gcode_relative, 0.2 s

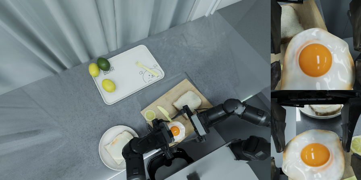R 223 -2 116, 4 82 -57, 100 -7 -2, 99. L 225 33 109, -7 -80 -60, -100 8 1, 89. Camera 251 194 763, 32 -15 -94, -44 -90 0

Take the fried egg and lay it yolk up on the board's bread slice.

T1 G91 G1 X-0.5 Y0.3 Z-0.1 A0.0 B0.0 C0.0 S99.4
T2 G91 G1 X0.0 Y0.0 Z0.0 A0.0 B0.0 C0.0 S86.4
